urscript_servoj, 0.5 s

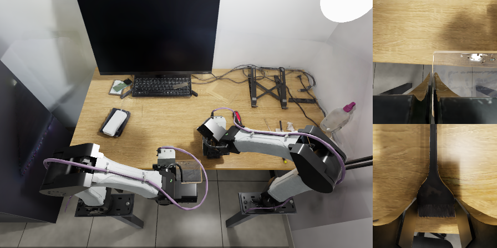R joints 49 87 43 -25 20 44, 214 -116 21, 47 3 -88, 3 -100 -2, 53. L joints -90 92 46 -48 -56 -93, 121 79 51, 82 4 -56, 4 -100 -2, 1. Camera -150 19 828, 53 -2 -85, -2 -100 2
servoj([0.8524, 1.5170, 0.7549, -0.4446, 0.3468, 0.7614]) # right
rq_move(99) # right
servoj([-1.5708, 1.6051, 0.8089, -0.8428, -0.9697, -1.6275]) # left
rq_move(251) # left

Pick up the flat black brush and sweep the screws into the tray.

servoj([0.8560, 1.5199, 0.7491, -0.4120, 0.3398, 0.7514]) # right
rq_move(219) # right
servoj([-1.3577, 1.3521, 0.6071, -0.5215, -0.9160, -1.1973]) # left
rq_move(255) # left
